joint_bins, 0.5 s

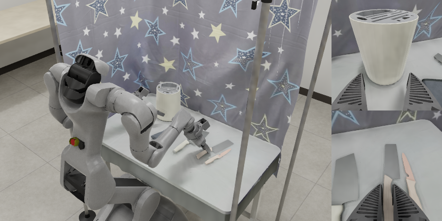R joints -63 9 -4 -98 31 -68 -48, 575 -176 20, 51 -14 -85, -26 -97 1, 28. L joints 72 19 1 -104 -11 49 -13, 632 234 77, 76 -20 -62, -26 -97 0, 119. Camera -765 -996 1345, 63 53 -56, 64 -77 0

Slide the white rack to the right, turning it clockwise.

127 127 127 128 128 130 129 47 128 128 128 128 128 128 128 254
